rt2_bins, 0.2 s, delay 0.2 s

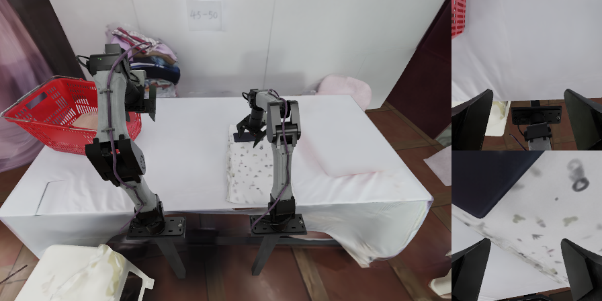R 403 -151 67, 10 2 -99, -70 -71 -8, 86. L 275 271 314, 48 -2 -87, -1 -100 1, 87. Camera -338 -4 799, 68 -4 -74, -3 -100 2

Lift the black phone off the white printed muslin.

0 138 128 126 130 128 111 0 128 128 128 128 128 128 0
